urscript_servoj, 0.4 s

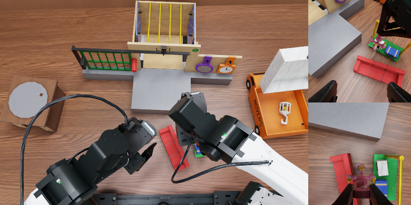R joints 48 72 61 -59 12 36, 214 -70 168, 39 11 -92, 17 -98 -4, 18. L joints -49 44 44 -40 0 0, 169 53 221, 50 -58 -64, -76 -65 0, 51. Camera 32 31 893, 33 0 -94, -2 -100 0
servoj([0.8393, 1.2606, 1.0601, -1.0212, 0.2081, 0.6351]) # right
rq_move(206) # right
servoj([-0.8637, 0.7606, 0.7667, -0.6999, -0.0047, -0.0006]) # left
rq_move(117) # left

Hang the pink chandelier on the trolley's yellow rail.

servoj([0.8647, 1.2771, 0.9524, -0.9254, 0.2771, 0.6938]) # right
rq_move(221) # right
rq_move(120) # left
